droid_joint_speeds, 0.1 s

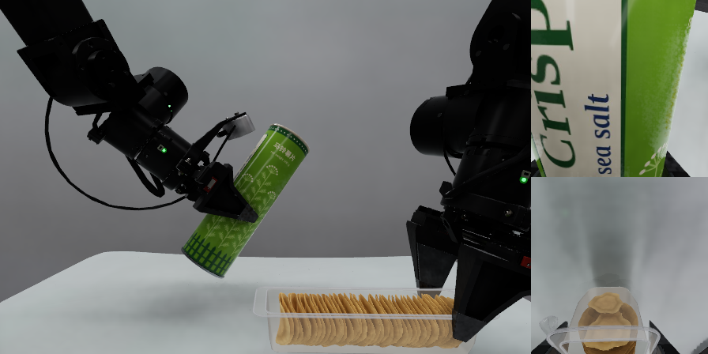R joints 19 95 44 -31 -17 111, 241 -166 58, 0 32 -95, -100 2 1, 55. L joints -23 108 59 6 33 31, 381 25 123, 29 -74 -60, -93 -36 0, 67. Camera -23 -16 187, 100 2 -4, 2 -100 1

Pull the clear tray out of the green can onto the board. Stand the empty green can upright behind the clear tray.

[0.02, 0.05, -0.11, 0.14, 0.00, 0.04, 0.49, -0.23, 0.28, -0.23, 1.24, -0.01, -0.55, 0.36]
